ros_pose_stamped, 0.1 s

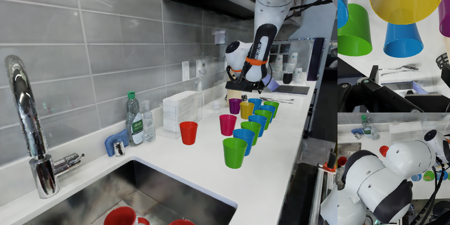R 431 -609 139, -10 -70 -71, 99 -14 0, 88. Camera 103 470 375, 63 -71 -31, -75 -66 -4
pose: {position: {x: 0.4315, y: -0.6088, z: 0.1389}, orientation: {x: 0.698, y: 0.606, z: -0.287, w: 0.252}}
gripper: {position: 0.0876}

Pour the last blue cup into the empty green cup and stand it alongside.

pose: {position: {x: 0.4340, y: -0.6120, z: 0.1296}, orientation: {x: 0.714, y: 0.587, z: -0.294, w: 0.244}}
